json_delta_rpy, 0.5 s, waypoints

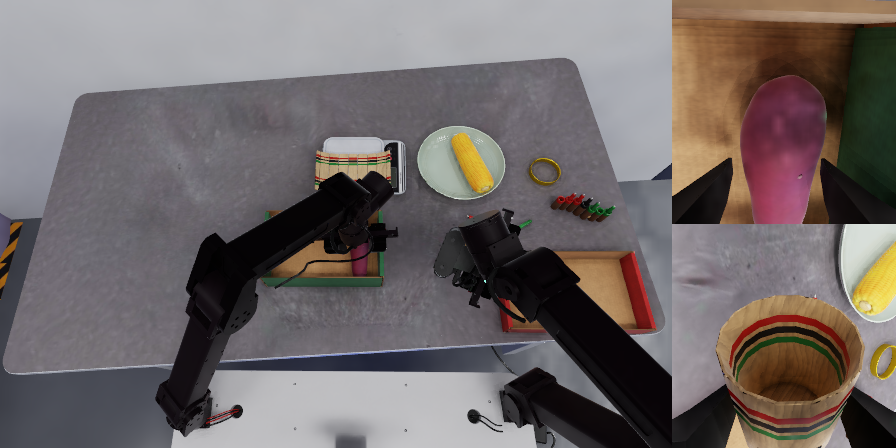R 262 -252 143, 51 -13 -85, 78 -35 52, 57. L 313 -21 33, -2 -8 -100, -3 -100 8, 50. Camera 0 -14 878, 41 4 -91, -2 -100 -5

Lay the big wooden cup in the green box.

{"right": {"position": {"x": -23.9, "y": 49.8, "z": -7.5}, "rotation": {"roll": -5.7, "pitch": 6.3, "yaw": 8.0}, "grip": 0.52}, "left": {"position": {"x": 9.4, "y": 9.5, "z": 73.3}, "rotation": {"roll": 0.3, "pitch": -1.3, "yaw": -0.2}, "grip": 0.39}}
